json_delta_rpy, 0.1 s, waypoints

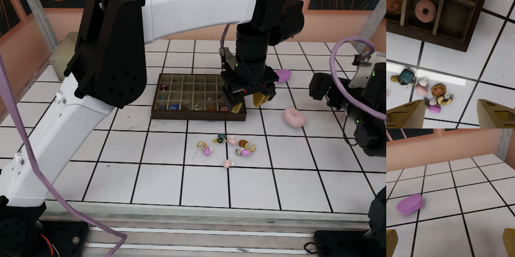R 362 -337 101, 97 -11 -22, -13 -98 -11, 93. L 287 -101 90, 7 -9 -99, 30 -95 11, 40. Camera -151 4 468, 69 3 -72, 3 -100 -1

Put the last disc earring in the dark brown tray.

{"right": {"position": {"x": 0.1, "y": 0.1, "z": 0.4}, "rotation": {"roll": 0.0, "pitch": -0.1, "yaw": 0.0}}, "left": {"position": {"x": -36.7, "y": 2.8, "z": -7.1}, "rotation": {"roll": 3.8, "pitch": 3.0, "yaw": 15.8}, "grip": 0.44}}
